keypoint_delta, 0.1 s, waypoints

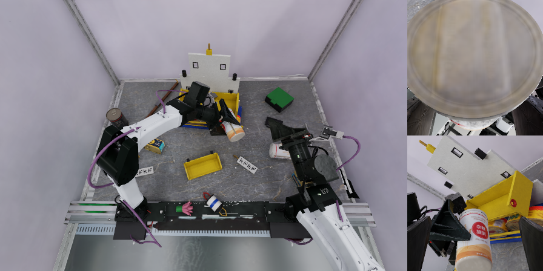R 235 572 356, -18 -17 97, 56 79 24, 83. L 87 651 397, 83 55 8, 53 -83 18, 64. Camera 857, -3 87 49, 100 3 0

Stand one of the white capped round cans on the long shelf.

R507504503514477492506490502 L477472514462543538498471575
